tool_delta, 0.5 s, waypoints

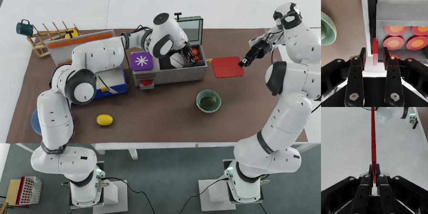R 372 859 643, -76 0 -65, 1 100 -1, 7. L 176 980 765, 51 86 6, -12 1 99, 32. Camera 1163, 0 90 44, 100 0 0

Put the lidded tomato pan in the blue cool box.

R500500500500500500493 L497504502500500501468
